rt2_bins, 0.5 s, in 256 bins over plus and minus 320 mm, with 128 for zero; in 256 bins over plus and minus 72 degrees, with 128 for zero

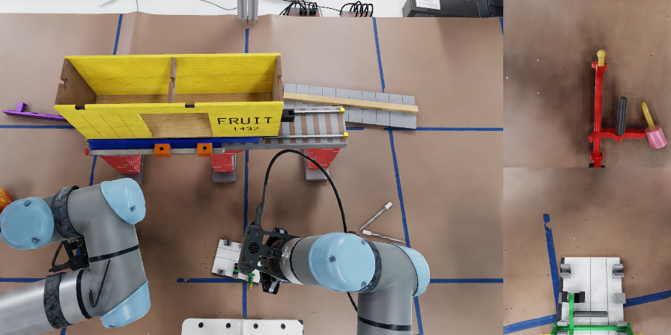R 244 -44 72, 7 33 -94, 98 -22 0, 0. L 363 316 27, 27 2 -96, -30 95 -7, 5. Camera 188 -17 806, 35 -1 -94, -1 -100 1

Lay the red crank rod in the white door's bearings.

0 134 119 121 149 124 143 255 132 128 130 128 128 128 255
